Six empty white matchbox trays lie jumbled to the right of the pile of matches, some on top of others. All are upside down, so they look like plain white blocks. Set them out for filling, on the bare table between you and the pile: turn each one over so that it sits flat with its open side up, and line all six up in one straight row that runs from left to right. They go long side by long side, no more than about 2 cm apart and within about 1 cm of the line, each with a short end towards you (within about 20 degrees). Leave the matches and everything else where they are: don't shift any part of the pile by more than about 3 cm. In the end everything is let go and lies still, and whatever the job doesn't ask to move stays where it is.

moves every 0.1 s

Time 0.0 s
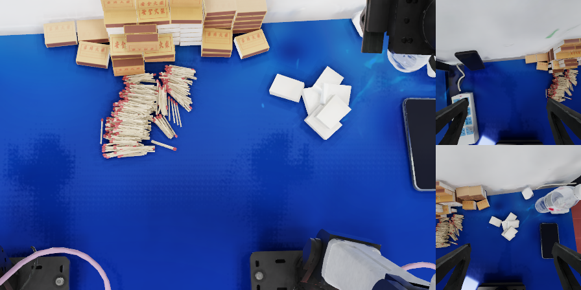C575 R568635321499589546600500501090 L431633318499587549600501501090

R501500502502506501495 L507497505506507496495
R503501504504511502495 L513493509513513491495
R502507501506516504490 L523492509521519486492
R501512498508519505490 L532489508527523483494
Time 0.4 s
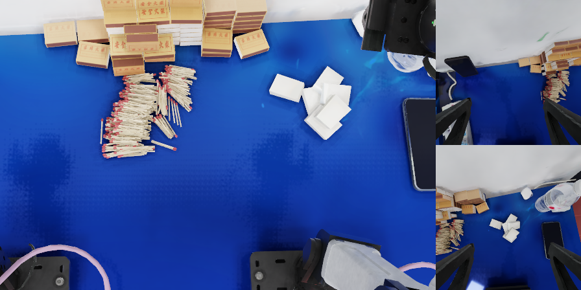C575 R569638321501588548600503492080 L434635319511582556599492492081

R499522493509521505490 L549492504531526480500
R499529491510522505490 L561494503533528479500
R499539489510522505490 L571499501532528479500
R499543489510522506490 L575498501532527479500
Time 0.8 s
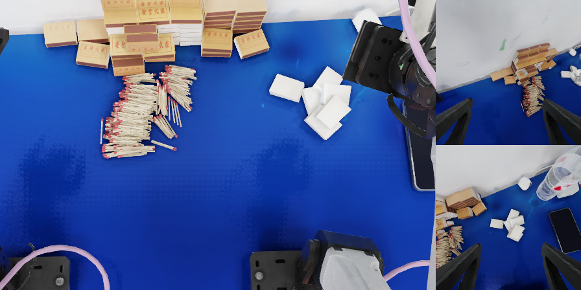C575 R567651314506586551596509474065 L451641317540562567591478466080

R500544490511522506490 L578495499531527479500
R500544491511521505494 L577492498531526478500
R501544494512521505500 L578491494530528477500
R502544496512522506500 L578491489530530477500
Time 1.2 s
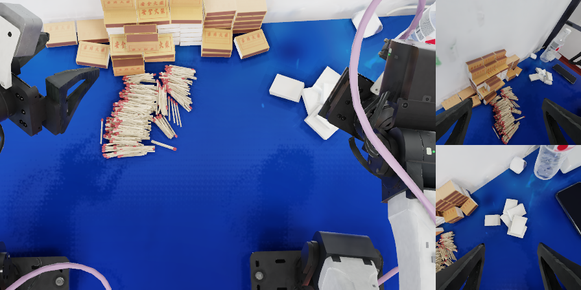C575 R565670308510584554589516458058 L476650313569538561572472436080

R503543499512522506500 L572489486530533477500
R503542501512522506500 L565485483532535477500
R504534505512519505500 L548482487530532479500
R505528508511518505500 L536481486530531481500
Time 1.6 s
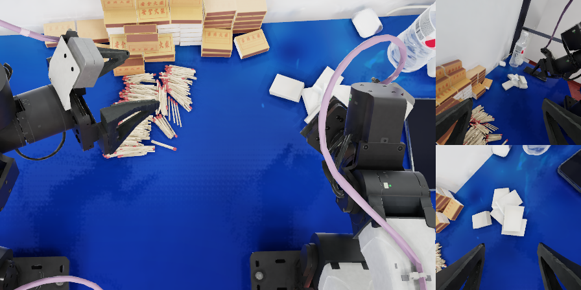C575 R565687305515582556580524444058 L495658310590516541544473414080

R505520508508514503500 L522485490522523485500
R503516507505510502500 L512490494515517490500
R503508506503507501500 L506486494512511493500
R503503505502505500500 L503486494509507495500
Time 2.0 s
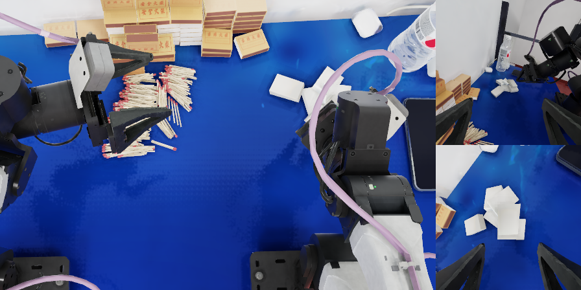C575 R565692305517581557574527439058 L499660309596505527528477407080

R503498504503503500500 L502486494507504496500
R503498503502503499500 L501490496504503498500
R502499501 L500495497502502499500
R503500501 L500497497
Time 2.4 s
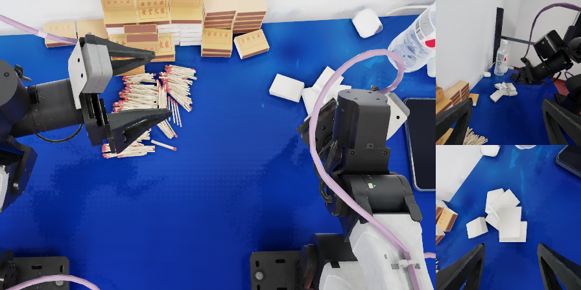C575 R566692306518580558573529438058 L499657308597502525525481405080

R502500500 L500497498
L500497499
L500498499
hold
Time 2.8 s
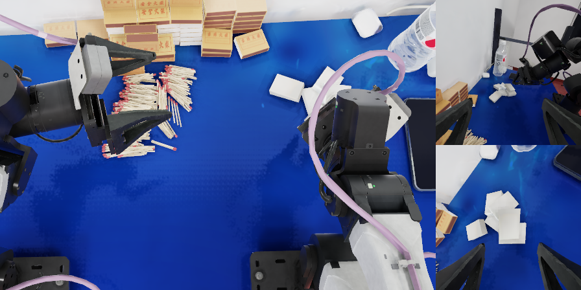C575 R566692306520579558572528437058 L500657308597501525524481405080

hold
hold
hold
hold
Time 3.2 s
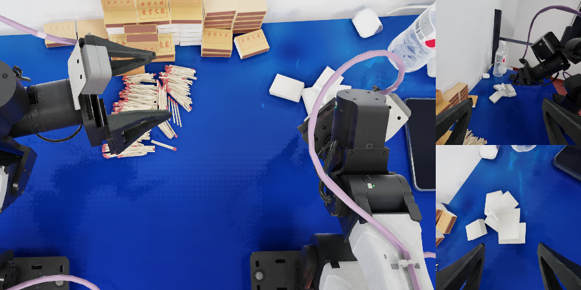C575 R566692306520579558572528437058 L499656308597501525524482405080

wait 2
R502503513501500499500
R505505527503500498500
R506511530502500498500
R507513530504500498500
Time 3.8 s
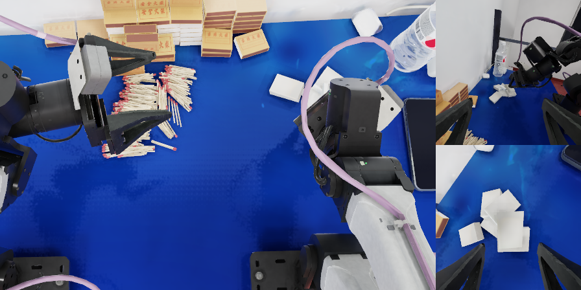C575 R566698310520582553572524435058 L499656308597501525524482405080

R506509523505500498500
R506507517505500499500
R505504512503500499500
R505504508
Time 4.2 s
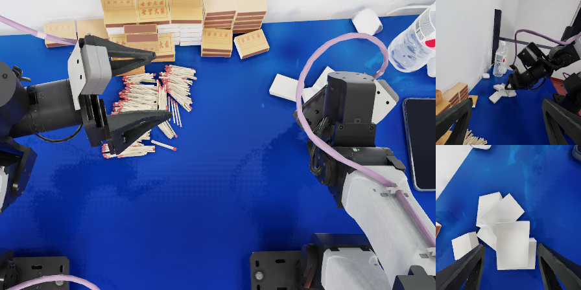C575 R567702314521582554572524435058 L499656308597501525524482405080

R503503506
R503503504501499499500
R503501502
R503500501500499499500
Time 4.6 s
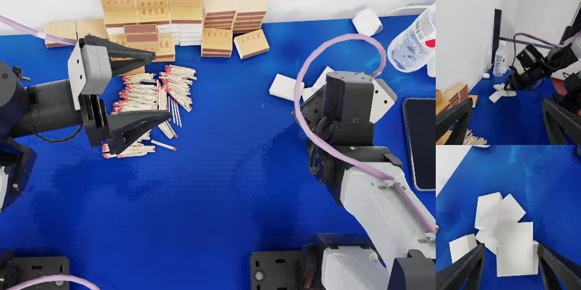C575 R567703315521581554572524435058 L499656308597501525524481405080

R503499501500500499495
R503499501500500499495
R503499501500500500490
R503499501500500500490
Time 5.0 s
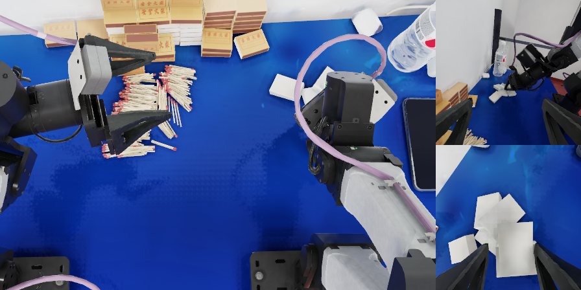C575 R568703314521582554572524435048 L499657308597501525524481405080

R502499501500499500490
R500499501500499500490
R499499502500499500490
R499499502500499500490
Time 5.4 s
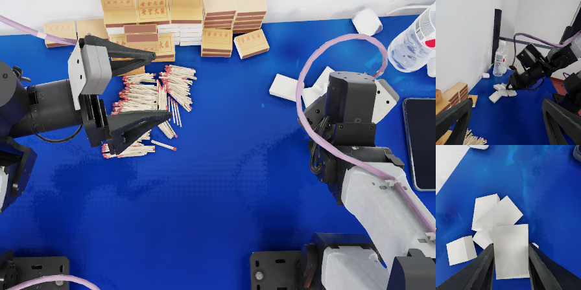C575 R568703314522581554572523435034 L499657308597501525524481405080

R499499501500499500490
R499499501500500501490
R499499501500500501495
R499499501500500501495
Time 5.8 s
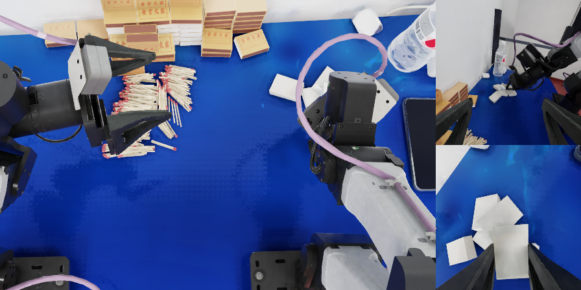C575 R568703315521581554573523436033 L499657308597501525524481405080

R498496496498499501495
R498494491495499501505
R494487491496496505500
R491483492498494508500
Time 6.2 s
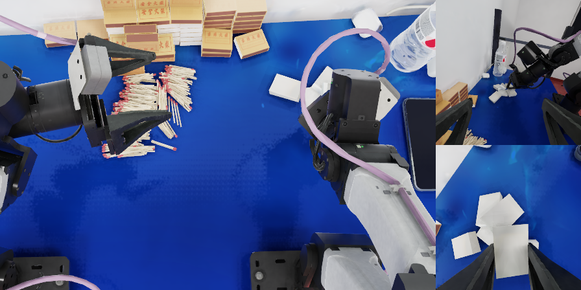C575 R567700314518583553573525437033 L499657308597501525524481405080

R483479492501490517500
R475477491503486524500
R464468491505483534500
R454459492508481540500
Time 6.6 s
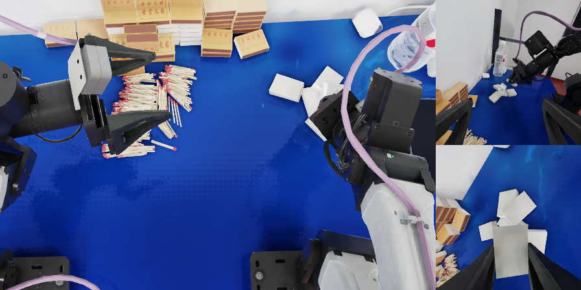C575 R564691313495580559570545444033 L499657308597501525524481405080

R443453495509479543500
R435451497510479544500
R428451498509477543500
R425449500509478543500
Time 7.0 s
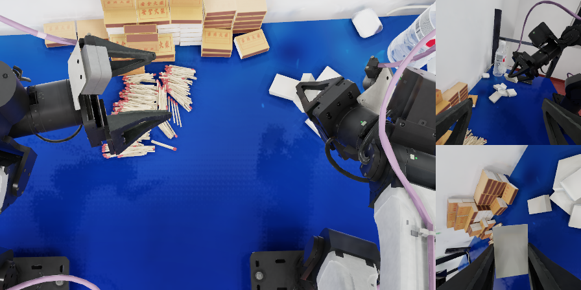C575 R548678314455565562555575462033 L499657308597501525524481405080

R421445500509475543500
R420441501510473542500
R422443497509471540500
R425448491506469539500
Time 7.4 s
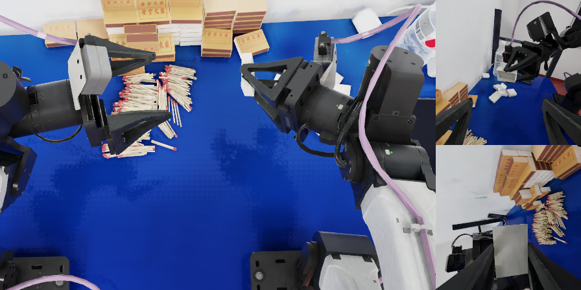C575 R524663314420535548529594481033 L499657308597501525524481405080

R437459487504470534500
R449464486504472529500
R466476488502479520500
R478486489501485513500
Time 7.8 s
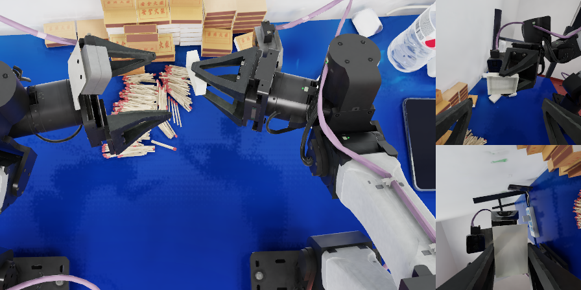C575 R509658311404513526509598482033 L499657308597501525524481405080

R488491491501491508500
R493495491501494504500
R496496492501496503500
R497497493501497502500
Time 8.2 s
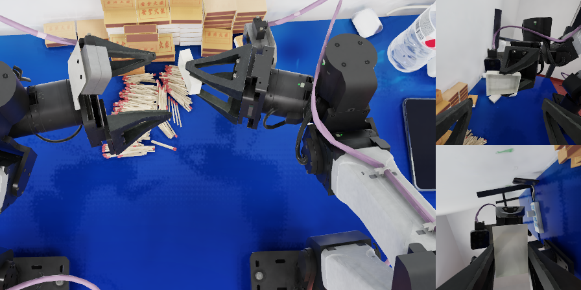C575 R507657311403509521505598483033 L499657308597501525524481405080

R497499493501497501500
R497501493
R497501494
R498501496
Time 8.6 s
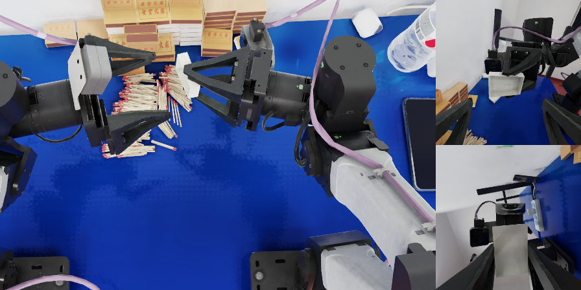C575 R506657310402508519505598483033 L499657308597501525524481405080

R499500498
hold
hold
hold
L500505506502493504495
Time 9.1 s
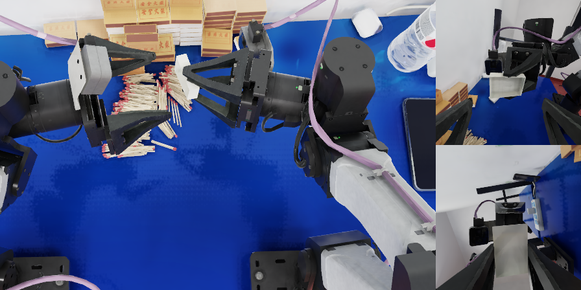C575 R506657309402508519505598483033 L499657308597501525525481405078

L500510511504486508495
L504506511507483509490
L508503509508484509492
L513501509506490506495
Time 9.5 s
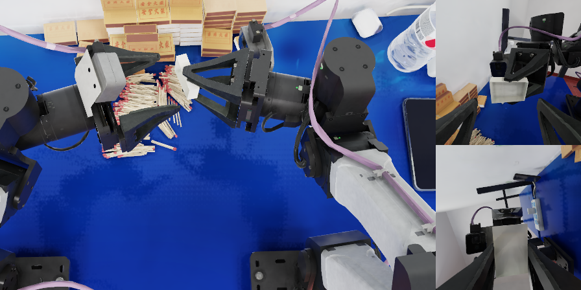C575 R506657309402508519505598483033 L502656308593504535536490407068

L517501510504494503500
L516502510502497502500
L515498510
L509492509504499500500
